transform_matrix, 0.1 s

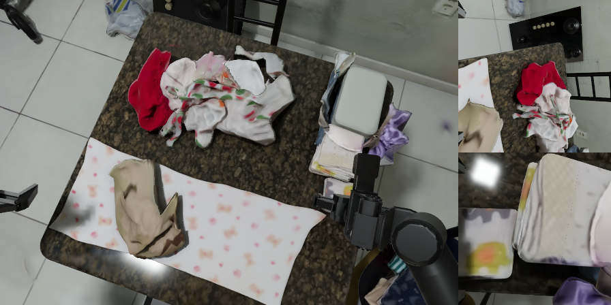R 446 -197 56, 34 7 -94, 17 -98 -1, 107. L 260 475 223, 77 -23 -60, -27 -96 2, 107. Camera 219 14 959, 27 9 -96, 32 -95 0
right matrix: 0.925 0.174 0.339 0.446 0.161 -0.985 0.067 -0.197 0.345 -0.008 -0.938 0.056; gripper: 0.107
left matrix: 0.582 -0.274 0.765 0.260 -0.150 -0.961 -0.230 0.475 0.799 0.019 -0.601 0.223; gripper: 0.107

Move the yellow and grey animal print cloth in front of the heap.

right matrix: 0.928 0.159 0.337 0.452 0.149 -0.987 0.054 -0.210 0.341 0.000 -0.940 0.052
